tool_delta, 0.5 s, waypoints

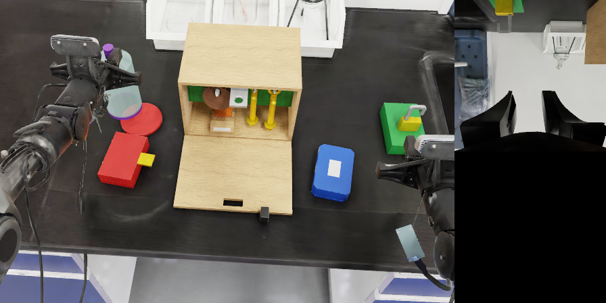R 319 593 422, 8 26 96, -100 1 8, 26. L -232 609 649, 14 23 96, -99 1 14, 20. Camera 816, 0 82 57, 100 0 0

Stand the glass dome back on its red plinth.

R501500500500500500500 L503465498501497502480
